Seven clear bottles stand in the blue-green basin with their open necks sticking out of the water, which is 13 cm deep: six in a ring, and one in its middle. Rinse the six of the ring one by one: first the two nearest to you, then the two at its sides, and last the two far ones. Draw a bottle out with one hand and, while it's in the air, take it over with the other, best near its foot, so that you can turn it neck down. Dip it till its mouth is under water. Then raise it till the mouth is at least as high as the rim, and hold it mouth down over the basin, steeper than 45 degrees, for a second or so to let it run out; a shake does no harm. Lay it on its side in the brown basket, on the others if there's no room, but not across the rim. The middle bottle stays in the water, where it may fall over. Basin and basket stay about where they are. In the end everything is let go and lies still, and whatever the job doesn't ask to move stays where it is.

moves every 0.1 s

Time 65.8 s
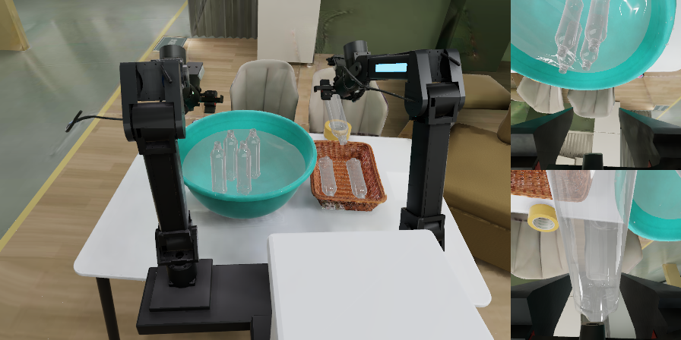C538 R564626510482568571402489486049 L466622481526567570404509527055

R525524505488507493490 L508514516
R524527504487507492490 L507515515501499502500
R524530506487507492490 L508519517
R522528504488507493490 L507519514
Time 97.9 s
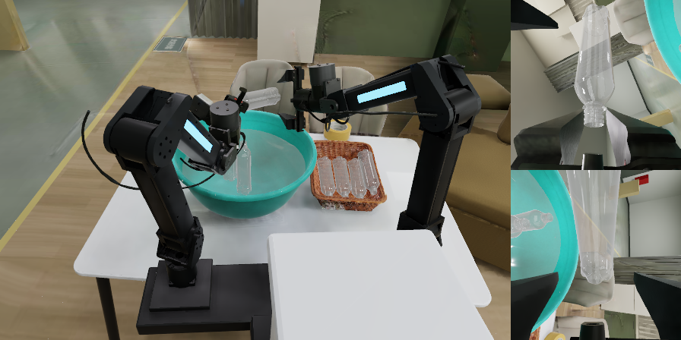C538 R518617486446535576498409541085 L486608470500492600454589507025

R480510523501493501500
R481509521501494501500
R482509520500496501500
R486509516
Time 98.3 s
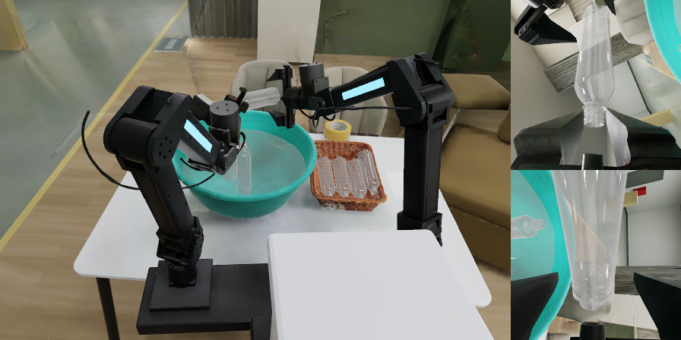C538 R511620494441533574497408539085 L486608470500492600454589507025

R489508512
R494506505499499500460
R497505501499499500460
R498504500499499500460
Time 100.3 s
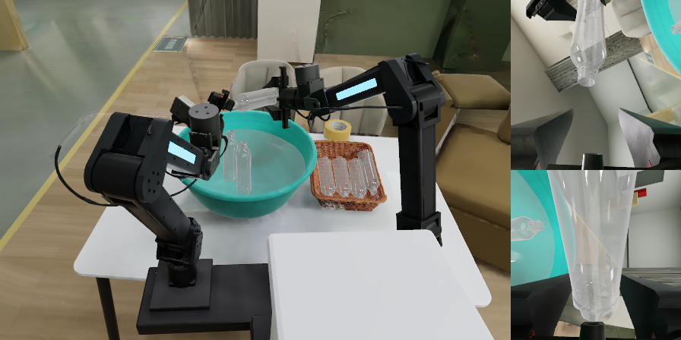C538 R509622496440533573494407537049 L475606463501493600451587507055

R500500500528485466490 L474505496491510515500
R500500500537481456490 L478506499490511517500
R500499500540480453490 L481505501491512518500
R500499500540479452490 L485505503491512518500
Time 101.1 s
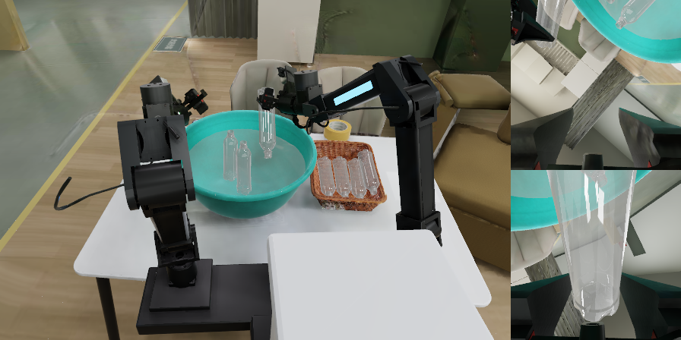C538 R510625498441530576422456456049 L461610465524522595421562505055

R495523487520501491490 L495502502493511518500
R493521482520501493490 L496503502492511518500
R493519482520501494490 L496502502492510518500
R497523488513501497490 L497502502492510518500
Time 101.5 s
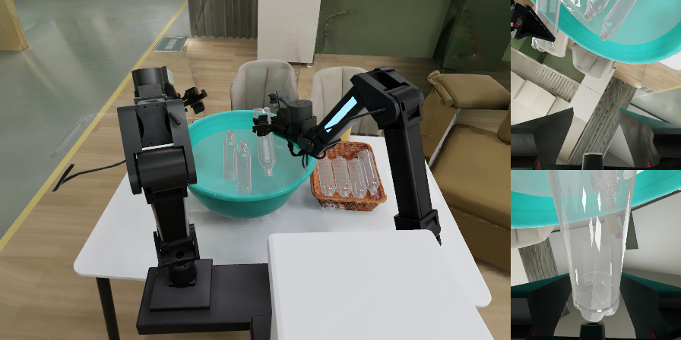C538 R507636491444519581418475448049 L460611466529538588411544511055

R500526494507501499490 L496503502492510518500
R502529496503501500490 L496503502492510518500
R502531495 L495504502492510518500
R501518497 L495504503492510518500
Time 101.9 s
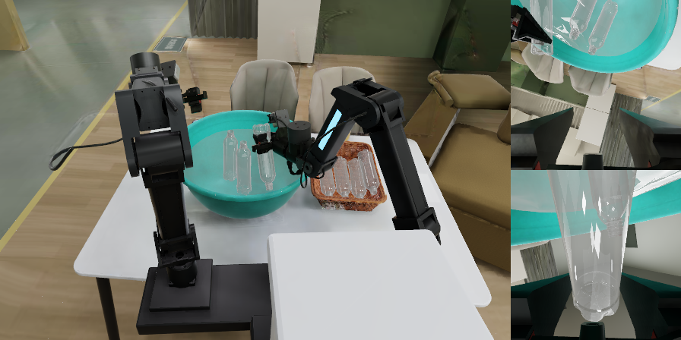C538 R508648488444517581417479448049 L459613467531553579405526519055

R500504500 L496504503492510518500
R499496501 L497504503493508514500
R500498501 L497504504495506511500
R500484503 L498502503498503506500
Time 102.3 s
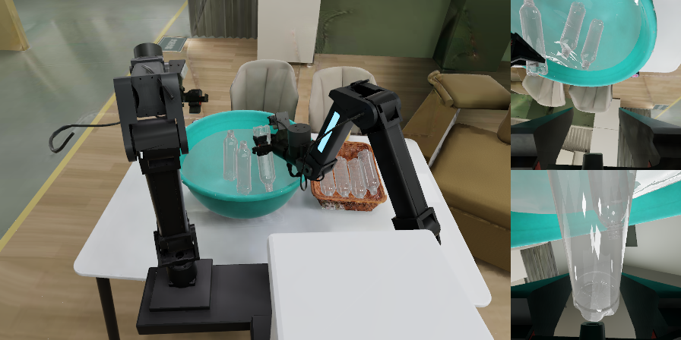C538 R508648488444516582417479448049 L458615469529564571405513527055

R500469505 L499499502500501503500
R501467506 L499497502
R504470507 L499497502
R506471507 L499496502
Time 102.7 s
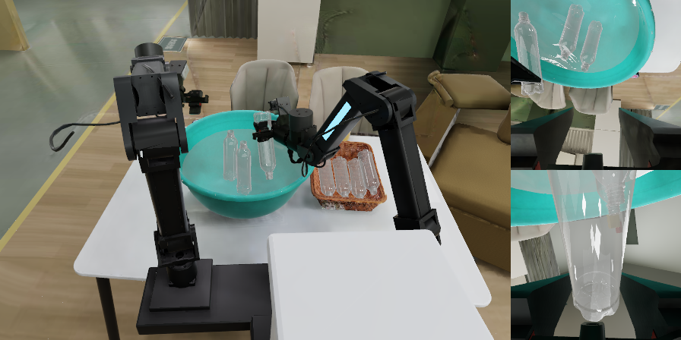C538 R508636491445515582417478448049 L458615469528565571405512528055

R505472507 L499497501
R507471507 L499498501
R509474507
R510473508
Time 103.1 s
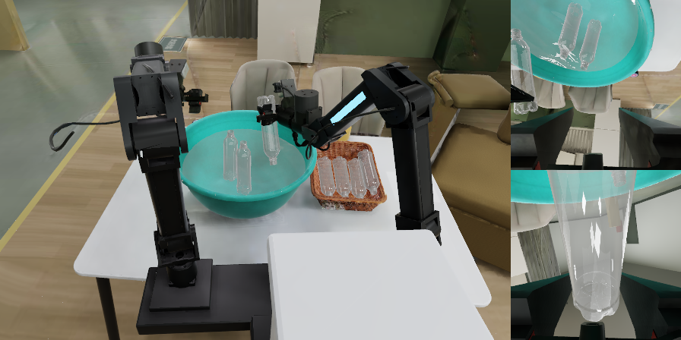C538 R511625494445515582417478449049 L458615469528565571405511527055

R505485504
R505490503
R507489504
R508485505
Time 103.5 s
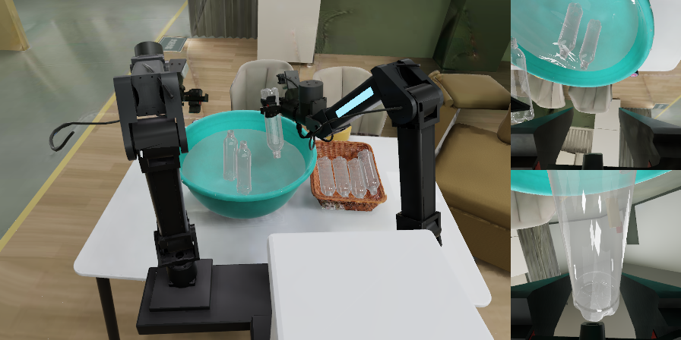C538 R514620496445515582417478449049 L458614469528565571404511527055

R506487504
R505491502
R505491502
R504491503
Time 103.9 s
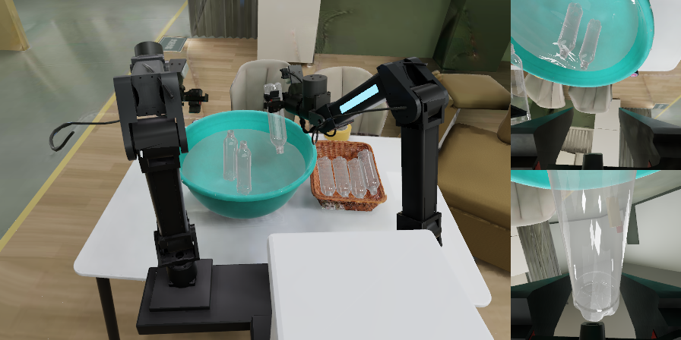C538 R516617497445516582417478449049 L458614469528565571404511527055

R504491503
R504491502
R503493501
R501495500
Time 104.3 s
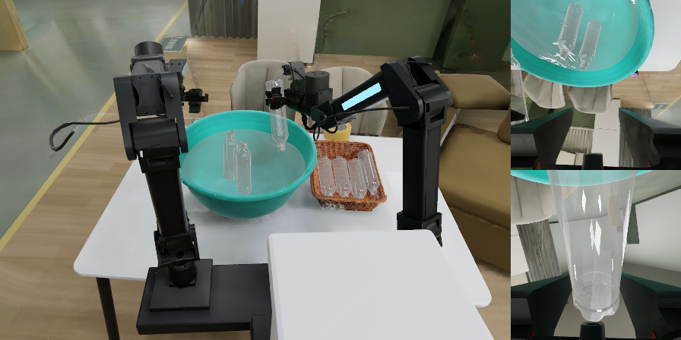C538 R517616497445516582417478449049 L458614469528565571404511527055

R500496500
R501496500
R501497500
hold
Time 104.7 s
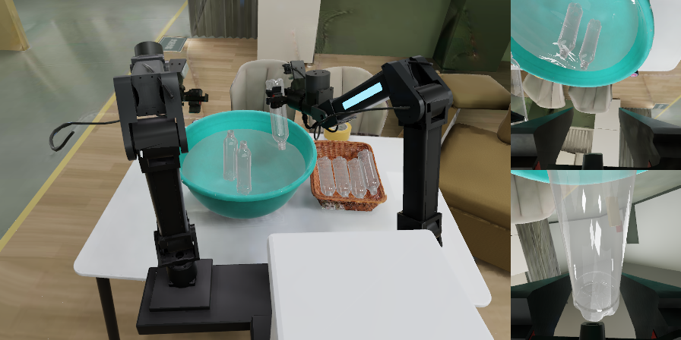C538 R517615497445515582417478448049 L458614469528565571404511527055

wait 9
R514504504498501499490 L505501508
R528508508496502498490 L510503516
R536512511494503498490 L512503520
R534515509490504496490 L512504523500500501500
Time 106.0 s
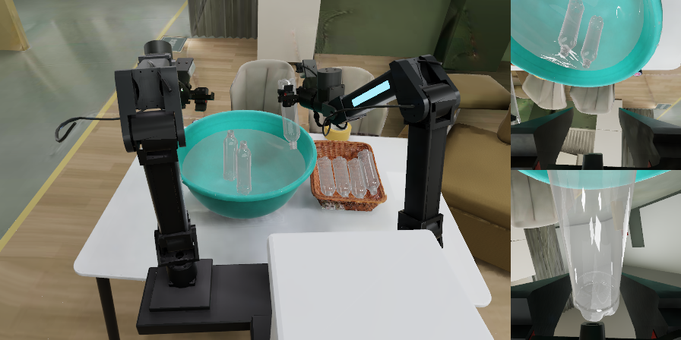C538 R527617501448521583415477453049 L462616475528565570405510529055

R533516508486505495490 L513505524500501501500
R527513506487505495490 L511505520
R528514506487505495490 L511505520500501500500
R530516507485506494490 L512507523500501501500
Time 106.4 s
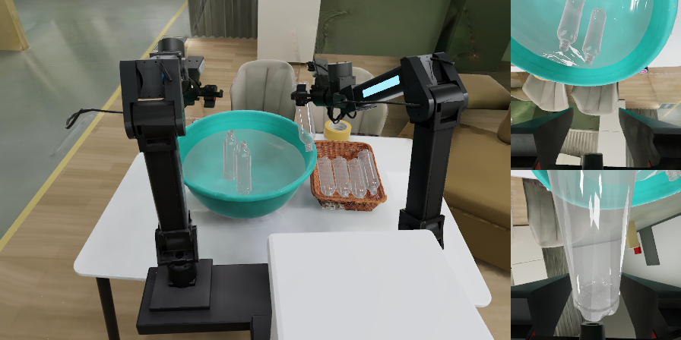C538 R539621504456537581411475463049 L467618483529566569405509531055

R527515507487505495490 L511507519
R527517506487506494490 L510508519500501501500
R530522507485506493490 L511509522500501501500
R527519506487506494490 L510510519
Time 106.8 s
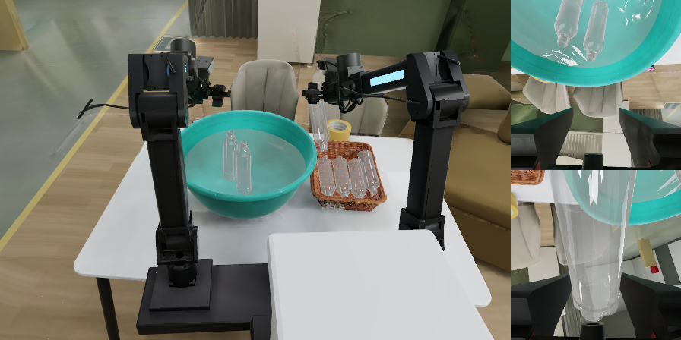C538 R550625507465553577407476474049 L471622491530567568406507534055

R528521505486506494490 L511512518500501501500
R529523506485506494490 L511513520500502501500
R527521505487506495490 L510512517
R527523504486506494490 L509513516500502501500
